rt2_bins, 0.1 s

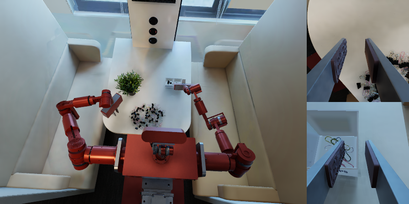R 682 -191 41, 69 0 -72, 1 -100 1, 26. L 345 320 101, 0 0 -100, 87 -49 0, 24. Camera -105 40 1201, 46 0 -89, 5 -100 2

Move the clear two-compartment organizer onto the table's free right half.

0 116 125 141 128 128 128 184 128 128 128 128 128 128 193
